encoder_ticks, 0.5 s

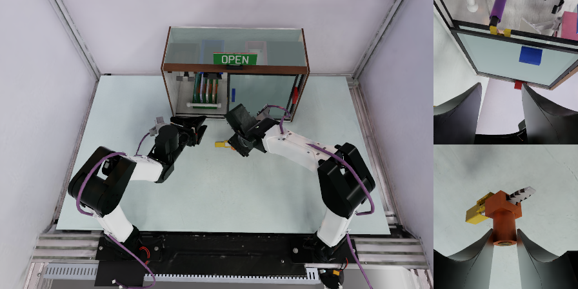R joints 41 102 74 -35 16 79, 330 -35 102, 52 8 -85, -54 -73 -41, 24. L joints -27 98 34 51 -4 -95, 400 81 140, 91 -37 -21, 22 -2 98, 43. Camera -169 6 955, 51 2 -86, 2 -100 -2
2513,3205,2890,1654,2234,2941,24,1742,3165,2436,2633,1997,970,43

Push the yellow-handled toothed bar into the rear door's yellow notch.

2610,3217,2796,2060,2550,2897,0,1738,3165,2437,2633,1997,968,44
